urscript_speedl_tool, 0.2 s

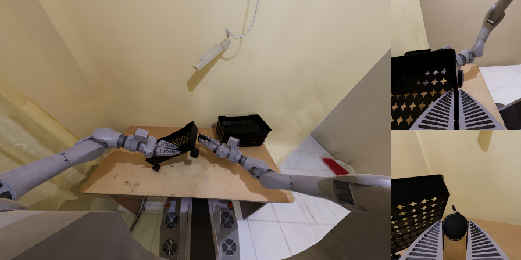R 50 518 494, -80 -1 60, 57 31 76, 44. L -92 463 358, 95 30 1, -1 8 -100, 6. Base. Camera 670, 0 67 75, 100 0 0

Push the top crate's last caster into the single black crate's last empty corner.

speedl(in_tool([0.014, 0.007, 0.000, -0.01, 0.03, 0.00]), a=5) # right
rq_move(204) # right
speedl(in_tool([0.000, 0.000, 0.000, 0.00, 0.00, 0.00]), a=5) # left
rq_move(255) # left
set_base([0.000, 0.000, 0.00])
